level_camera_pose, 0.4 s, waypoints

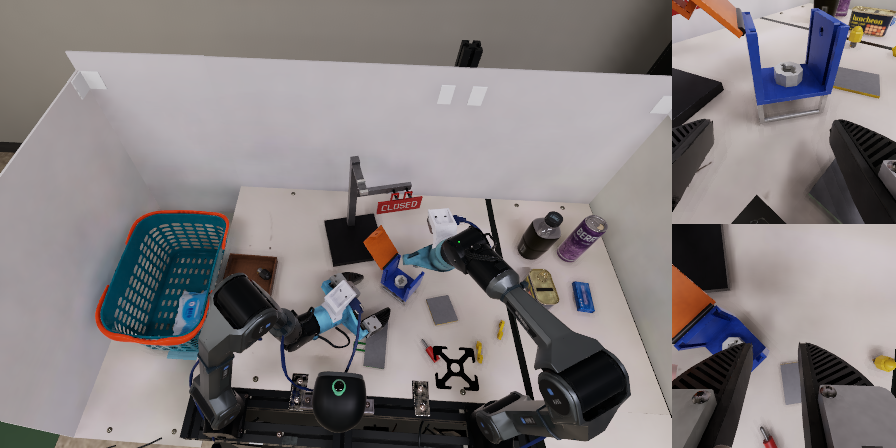R 236 798 451, -1 91 41, 100 -3 8, 37. L 98 912 414, 78 34 52, 56 0 -83, 96. Camera 952, 1 82 57, 100 -1 0
R559699363499591541600497508037 L525728354578534552556500417096

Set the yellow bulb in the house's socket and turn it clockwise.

R598718360507596528597500476038 L525728354578534553556500417097
